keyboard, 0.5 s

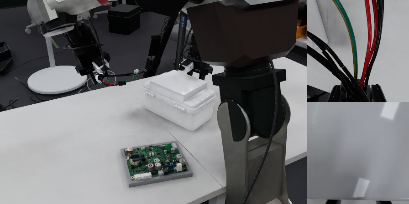R 166 597 1153, -13 98 -15, -75 0 66, 46. L -191 523 1040, 31 95 6, -78 29 -56, 35. Camera 691, 0 52 86, 100 0 0

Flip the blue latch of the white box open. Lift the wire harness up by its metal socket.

R> r1 w2 k3 j2 x18 L> d22 r47 s25 k6 q13 l14 x11
